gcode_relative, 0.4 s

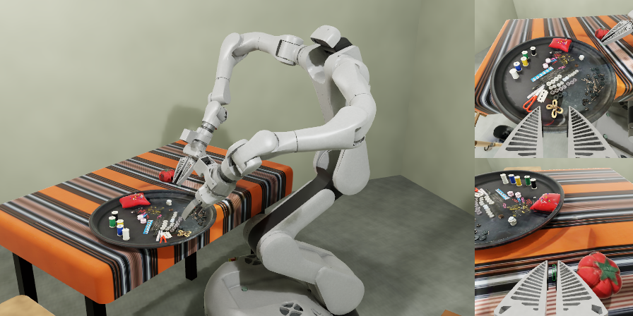R 537 -203 26, 60 28 -75, 42 -91 0, 15. L 603 250 101, 29 -60 -74, -90 -44 0, 47. Camera 985 1677 826, -33 -88 -34, -94 35 0

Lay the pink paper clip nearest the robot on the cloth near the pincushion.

T1 G91 G1 X9.3 Y17.7 Z37.1 A0.3 B-0.2 C1.3 S16.0
T2 G91 G1 X0.0 Y0.0 Z0.0 A0.0 B0.0 C0.0 S48.4
